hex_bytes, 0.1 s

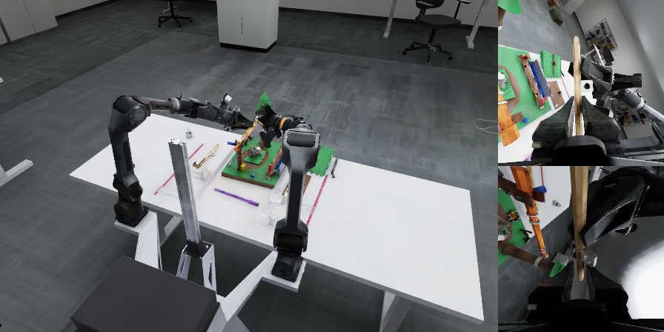R 38 639 1116, -59 11 80, -37 -92 -15, 21. L -4 656 1076, 94 35 1, 31 -81 -50, 11. Camera 926, 0 62 78, 100 1 0

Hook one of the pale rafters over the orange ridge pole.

800800800800800800FFF800800800800800800FFF
